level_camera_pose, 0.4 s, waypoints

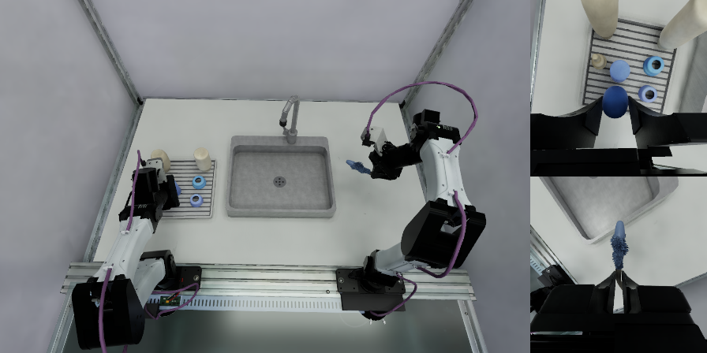R 335 747 448, -49 83 28, 50 0 87, 11. L -316 854 417, -12 70 70, 98 -3 19, 48. Camera 931, 1 86 50, 100 -1 0
R584687362451583528550500587011 L421714354488570570598497519048

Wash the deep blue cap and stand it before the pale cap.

R584687362451583528550500587000 L421722352491574566599498516003
